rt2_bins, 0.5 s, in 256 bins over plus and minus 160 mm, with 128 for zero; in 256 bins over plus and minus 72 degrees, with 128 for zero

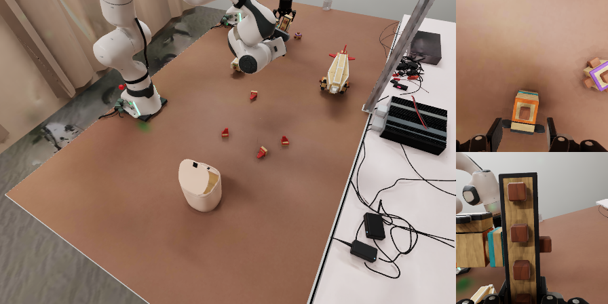R 498 -101 270, -4 97 -22, 97 -1 -24, 32. L 340 412 96, 1 1 -100, 96 29 1, 50. Camera 861 -1146 848, -33 52 -78, 87 50 -3

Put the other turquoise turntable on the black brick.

0 128 128 128 128 128 128 255 128 127 128 128 128 128 114
